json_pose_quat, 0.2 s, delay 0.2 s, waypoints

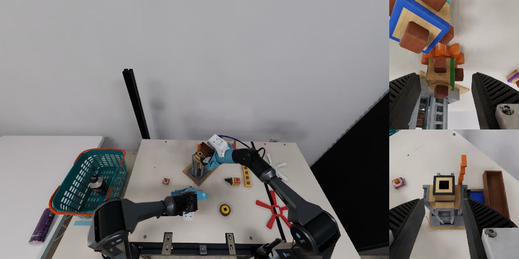R 358 -39 217, 48 52 -71, 74 -68 0, 47. L 252 40 56, 50 0 -86, 3 100 2, 59. Camera -87 36 853, 70 -2 -71, 1 -100 3
{"right": {"position": [0.358, -0.039, 0.217], "rotation": [0.155, -0.846, -0.370, -0.351], "gripper": 0.047}, "left": {"position": [0.252, 0.040, 0.056], "rotation": [0.261, 0.015, 0.965, 0.006], "gripper": 0.059}}

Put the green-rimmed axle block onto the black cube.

{"right": {"position": [0.359, -0.040, 0.217], "rotation": [0.154, -0.848, -0.368, -0.350], "gripper": 0.048}, "left": {"position": [0.258, 0.040, 0.040], "rotation": [0.260, 0.004, 0.966, -0.006]}}
